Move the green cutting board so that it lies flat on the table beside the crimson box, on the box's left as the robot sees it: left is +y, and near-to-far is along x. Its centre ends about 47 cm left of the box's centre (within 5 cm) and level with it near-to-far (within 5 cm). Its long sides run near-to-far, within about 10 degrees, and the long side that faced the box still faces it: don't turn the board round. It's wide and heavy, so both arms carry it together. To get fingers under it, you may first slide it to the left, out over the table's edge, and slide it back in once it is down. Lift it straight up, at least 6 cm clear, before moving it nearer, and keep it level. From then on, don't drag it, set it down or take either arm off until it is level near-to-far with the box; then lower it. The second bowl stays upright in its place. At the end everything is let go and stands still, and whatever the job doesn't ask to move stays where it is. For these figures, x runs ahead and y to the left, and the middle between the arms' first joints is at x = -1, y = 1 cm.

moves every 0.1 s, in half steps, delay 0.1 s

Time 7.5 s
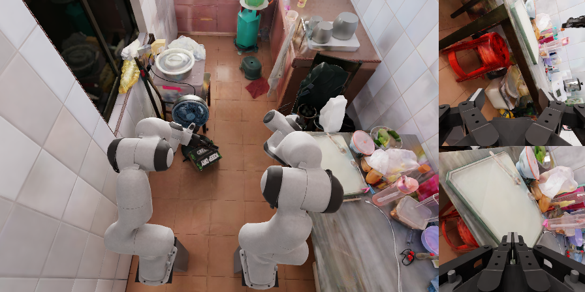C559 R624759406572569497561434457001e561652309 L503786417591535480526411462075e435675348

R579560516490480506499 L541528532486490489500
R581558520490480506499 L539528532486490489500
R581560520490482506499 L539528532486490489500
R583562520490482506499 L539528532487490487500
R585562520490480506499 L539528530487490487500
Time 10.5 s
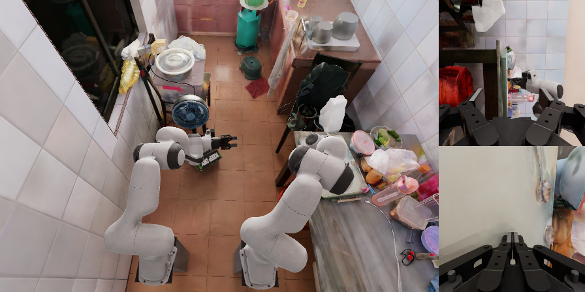C559 R679804408568574501574433506001e592681337 L535803440600498506498400500075e441712366

R490518502506502502499 L508510496
R490518502506502502499 L504506498
R490518502506502502499
R490518502506502502499
R490518502506500502499
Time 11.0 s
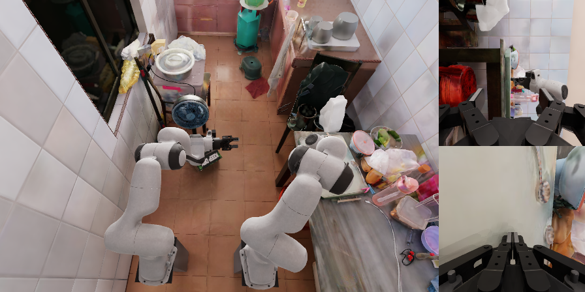C559 R679804408568573501573432506001e591681337 L537804440600500505500400500075e442713366

R490518502506500504499
R490518502506500504499
R490518502506500504499
R478520501506500504499
R468522501506500504499
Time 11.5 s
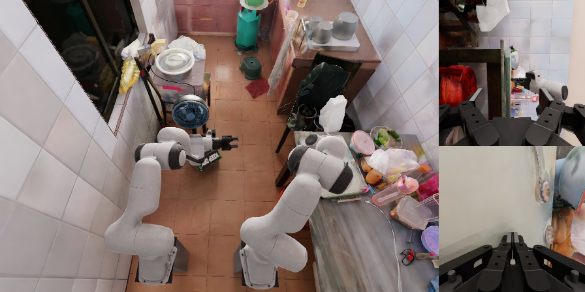C559 R679804408568573502573432505001e591681338 L536804440600500506500400500075e442713366

R442524497504500504499
R416526494504500504499
R392528493504500506499
R374526488504500508499
R365526482502502508499
